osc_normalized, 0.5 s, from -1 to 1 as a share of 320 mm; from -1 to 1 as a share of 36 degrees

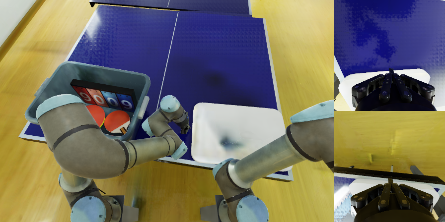R 360 -687 43, 16 35 -92, -98 12 -13, 1. L 429 -109 43, 8 -35 -93, 98 -12 13, 0. Camera -3 5 979, 50 1 -87, 0 -100 -1

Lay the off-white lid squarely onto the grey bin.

[0.004, 0.025, -0.029, 0.000, 0.000, 0.000, 1.00, -0.002, -0.022, -0.026, 0.000, 0.000, 0.000, 1.00]
